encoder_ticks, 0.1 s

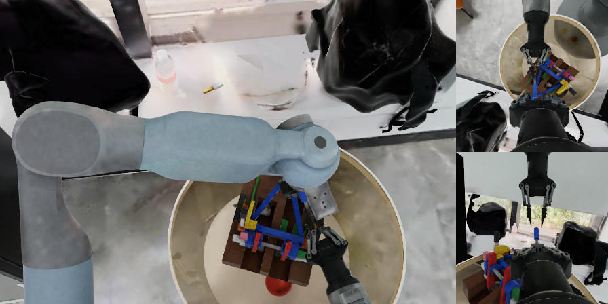R joints -151 -32 77 125 54 21 41, 466 -34 252, 76 63 -16, 65 -74 18, 8. L joints -67 -71 88 -96 -31 18 64, 481 -6 308, 19 -6 -98, -66 73 -17, 31. Camera 129 17 1232, 37 15 -92, 39 -92 0
325,1680,2921,3469,2661,2292,2511,8,1290,1237,3048,961,1700,2258,2773,31

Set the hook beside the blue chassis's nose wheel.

325,1680,2921,3469,2661,2292,2511,0,1299,1233,3052,962,1705,2261,2765,31
